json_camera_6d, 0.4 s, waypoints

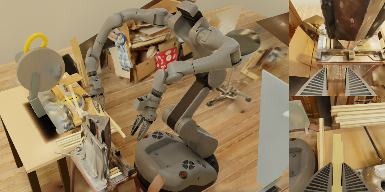R -291 100 2071, 22 98 1, -92 21 -32, 22. L -43 202 1557, -42 87 25, -56 -47 68, 44. Base. Camera 1320, 0 -83 -56
{"right": {"position": [-0.291, 0.100, 2.071], "rotation": [0.315, -0.065, -0.947, -0.923, 0.212, -0.321], "gripper": 0.022}, "left": {"position": [-0.043, 0.202, 1.557], "rotation": [-0.716, -0.142, -0.683, -0.560, -0.467, 0.684], "gripper": 0.044}, "base": [0.000, 0.000, 0.000]}

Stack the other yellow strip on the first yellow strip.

{"right": {"position": [-0.296, 0.118, 2.076], "rotation": [0.310, -0.064, -0.948, -0.926, 0.207, -0.317], "gripper": 0.011}, "left": {"position": [-0.043, 0.202, 1.557], "rotation": [-0.716, -0.141, -0.683, -0.560, -0.467, 0.684], "gripper": 0.045}, "base": [0.000, 0.000, 0.000]}
